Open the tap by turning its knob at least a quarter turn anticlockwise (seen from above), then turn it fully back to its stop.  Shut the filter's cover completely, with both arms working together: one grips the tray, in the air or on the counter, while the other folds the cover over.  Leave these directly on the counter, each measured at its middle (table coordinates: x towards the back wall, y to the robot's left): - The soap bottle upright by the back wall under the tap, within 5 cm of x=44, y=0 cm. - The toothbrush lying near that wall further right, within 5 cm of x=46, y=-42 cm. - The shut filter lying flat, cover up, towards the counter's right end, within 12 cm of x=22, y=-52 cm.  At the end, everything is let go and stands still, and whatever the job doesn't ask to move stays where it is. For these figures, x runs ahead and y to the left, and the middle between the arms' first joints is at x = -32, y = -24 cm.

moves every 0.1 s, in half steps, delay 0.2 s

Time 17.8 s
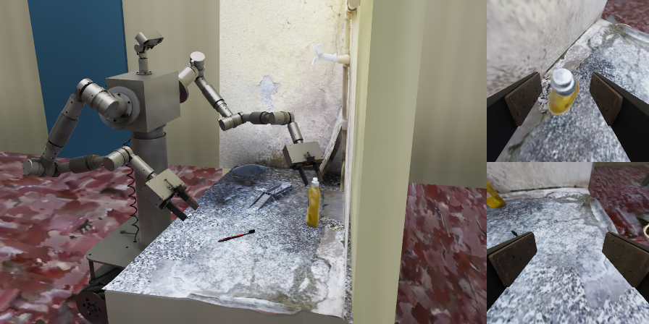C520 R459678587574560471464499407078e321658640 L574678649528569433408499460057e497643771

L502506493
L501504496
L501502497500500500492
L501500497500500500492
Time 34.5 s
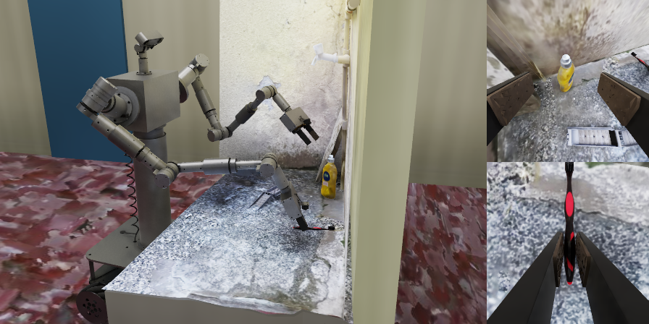C520 R562711620545589499495501400013e437653625 L583659730562568461447499415078e479668797

hold
R500508500
R499514498498502501500
R500516500
R500516500
R500514500
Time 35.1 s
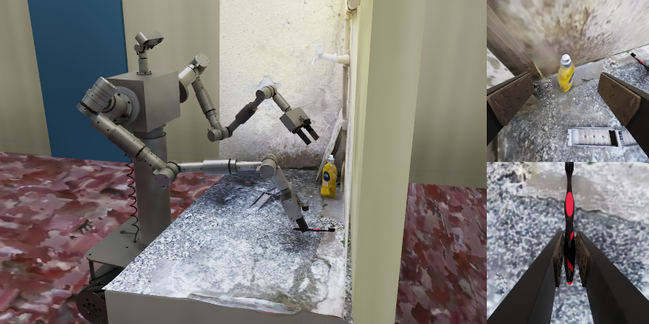C520 R562713620544590498494501400013e437653625 L583659730562568461447499415078e479668797

R501512502
R500510500
R500508500
R500508500
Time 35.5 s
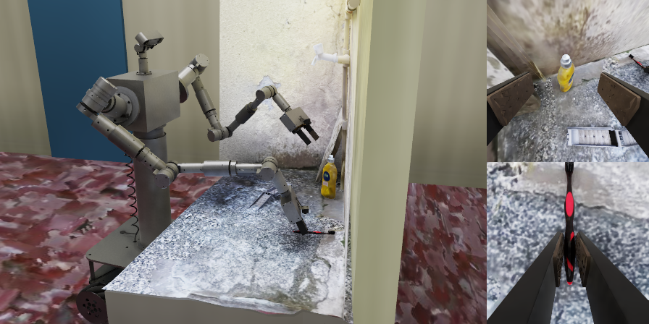C520 R562715620544590498494501400013e437653625 L583659730562568461447499415078e479668797

R500508500
R500508500
R500508500
R500508500
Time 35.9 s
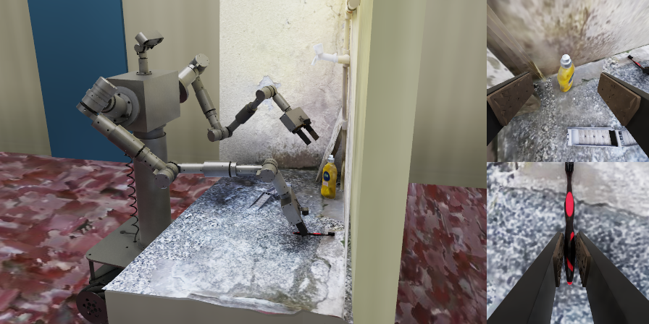C520 R562717620544590498494501400013e437653625 L583659730562568461447499415078e479668797

R500506500
R498506501
R500506500
R500508500
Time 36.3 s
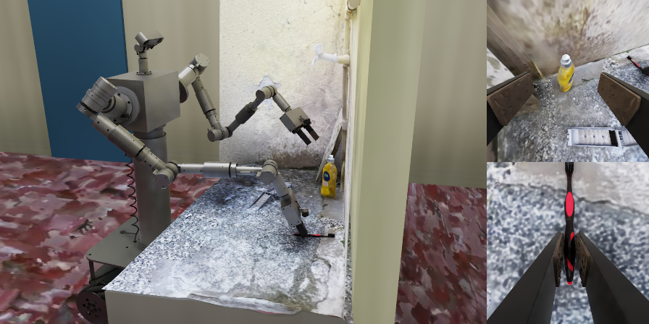C520 R562718620544590498494501400013e437653625 L583659730562568461447499415078e479668797

R500508500
R500506500
R500504500
hold
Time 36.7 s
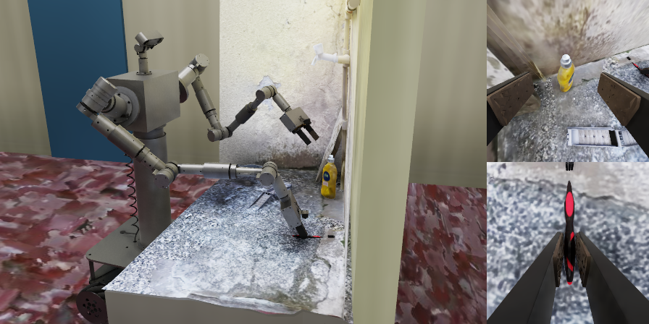C520 R562720620544590498494501400013e437653625 L583659730562568461447499415078e479668797

hold
hold
hold
R501500502500500500519
R501500502500500500519
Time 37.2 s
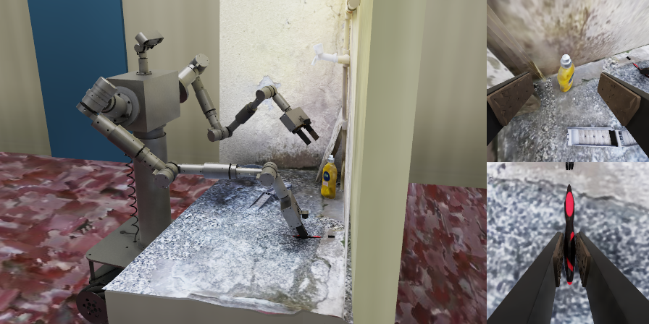C520 R562720620545589498494500400013e437653625 L583659730562568461447499415078e479668797

R500500500500500500506
hold
hold
hold
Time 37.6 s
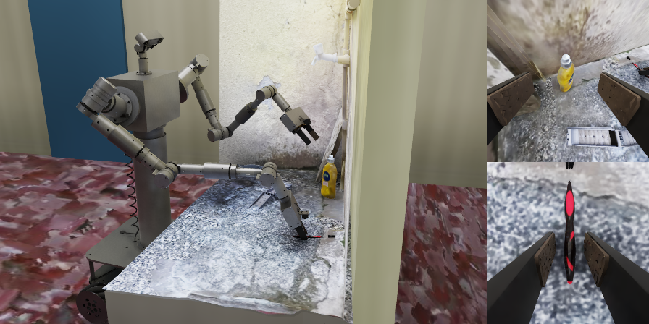C520 R562720620545590498494501400032e436654625 L583659730562568461447499415078e479668797

R494488500
R485474501
R475456502
R467446503
R453438504499500498495
R440434504499500498495
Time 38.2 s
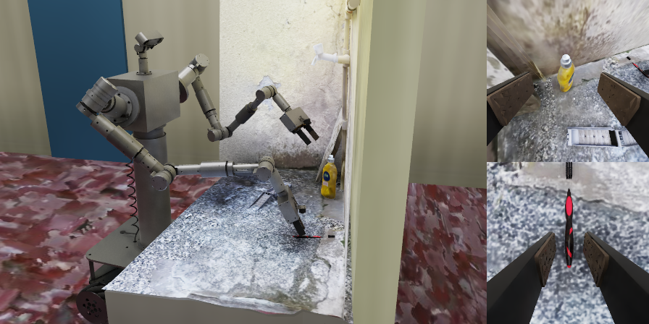C520 R558713620545589498494500400032e434656626 L583659730562568461447499415078e479668797

R429434504500500500490
R427430503500500500490
R458462502500500500490
R490492501500500500490
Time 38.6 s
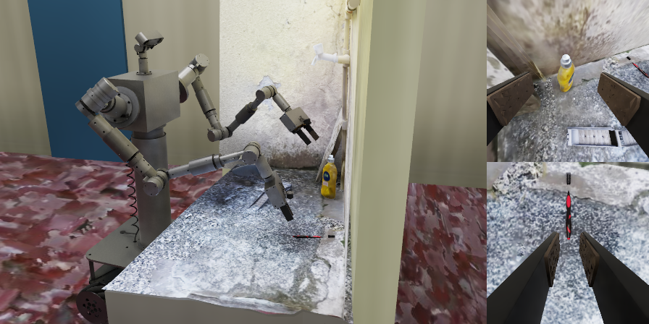C520 R545698621545589497494500400020e427662627 L583659730562568461447499415078e479668797

R498500501500500500492
R500500500500500500494
R500502500501500502495
hold
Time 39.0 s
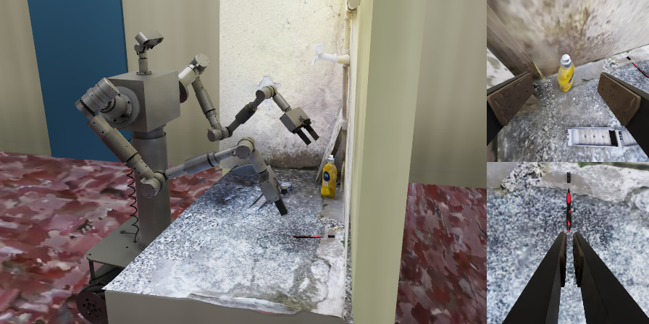C520 R542695621545589497494500400002e424663627 L583659730562568461447499415078e479668797

hold
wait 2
R499502490499502498500e494504496
R495512457495510493500e478514485
R489524417489520487500e457524469
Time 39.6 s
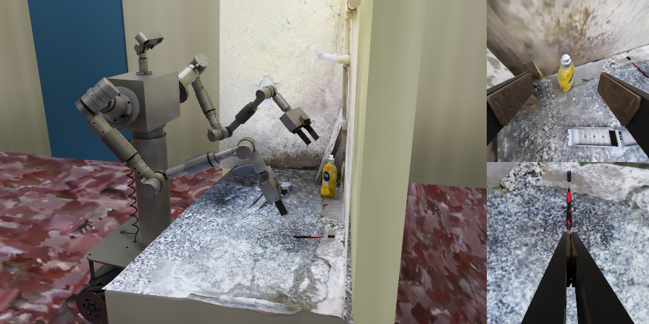C520 R542695621545589498494500400000e422664626 L583659730562568461447499415078e479668797

R477532381481528483500e435532453
R464532362477530478500e412536444
R448528355475528473500e391536437
R435524364474524469500e368530434
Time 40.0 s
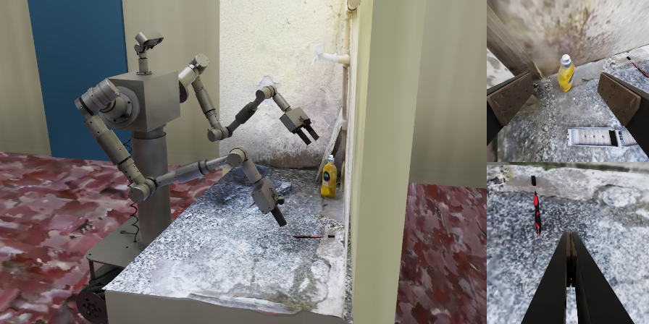C520 R538701598554581478474491404000e410669618 L583659730562568461447499415078e479668797

R419520386473516467500e353520433
R408518420476506468500e339506436
R400518459483496470500e335490442
R396520501488486472500e333474449
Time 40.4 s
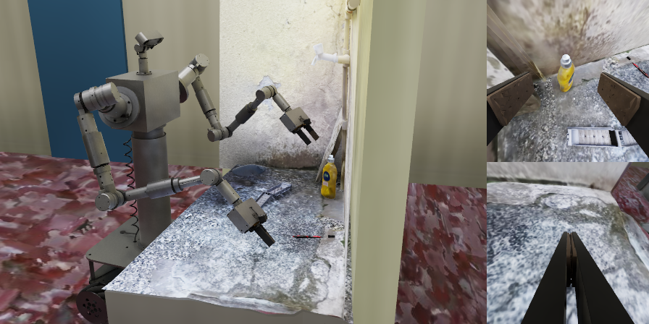C520 R523704574568559457458483411000e381673605 L583659730562568461447499415078e479668797

R391526539496480478500e338458456
R386530568505476483500e351446464
R387530583509474488500e367440473
R392530589513474493500e387438481
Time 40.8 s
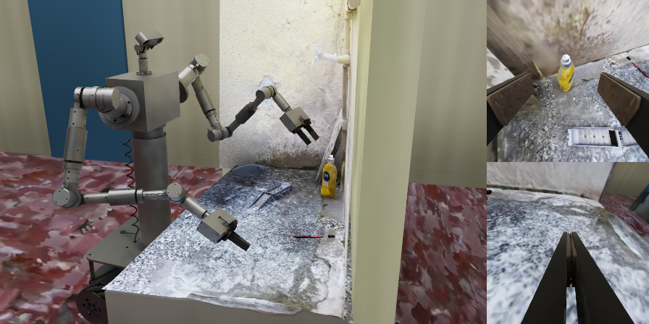C520 R505707579582544463465487407000e353668596 L583659730562568461447499415078e479668797

R405524585514478497500e410444485
R426518567513484500500e437456490
R456510539509490501500e464472494
R483504512e487488498
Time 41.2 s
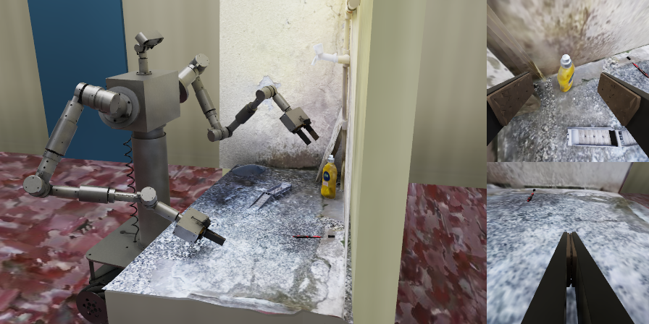C520 R483712599589543484482499402000e330656592 L583659730562568461447499415078e479668797

hold
hold
hold
hold
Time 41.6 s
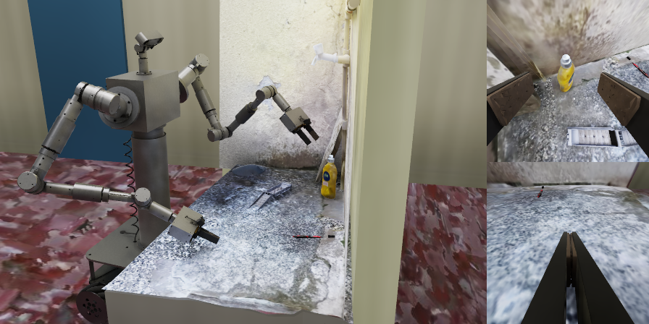C520 R480713601589543486484501401000e327654592 L583659730562568461447499415078e479668797

L501504502499498503500e502498499
L502516506497492510500e503498497
L505530513493486517500e505498496
L503542520489480523500e504498494
L501554527485472531500e504498494
L498564530484466538500e507494491
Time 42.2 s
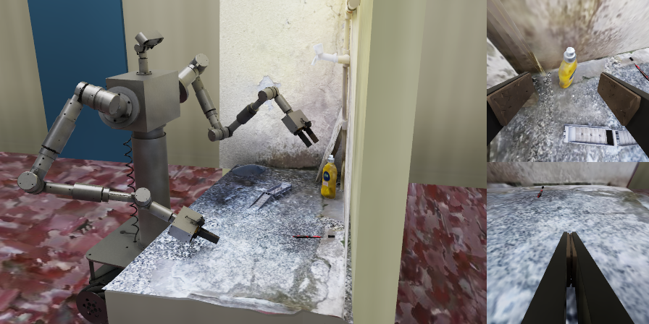C520 R480713601589543486484501401000e327654592 L583664733558572463454492412078e479668796

L494570530484462544500e509494488
L487574530483460547500e511492488
L480574526481456549500e509494488
L471576525483452553500e508494487
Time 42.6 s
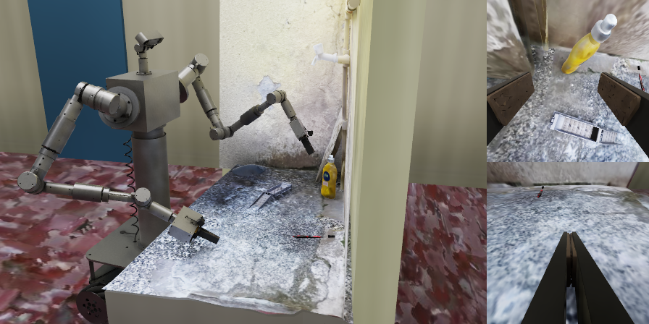C520 R480713601589543486484501401000e327654592 L582680740542585468490469405078e481667794

L463574522485452554500e508492487
L457570515487454553500e508492487
L453562510489454553500e508494487
L449554505493456551500e506492487
